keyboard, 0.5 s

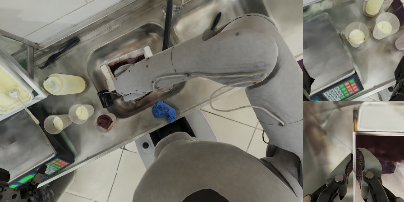R -114 749 4, -20 98 -6, -38 -2 92, 3. L -401 499 -241, -6 61 79, 100 -1 8, 121. Camera 889, 0 100 -8, 100 0 0

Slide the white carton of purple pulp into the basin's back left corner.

R> a13 r1 w3 k1 j2 x3
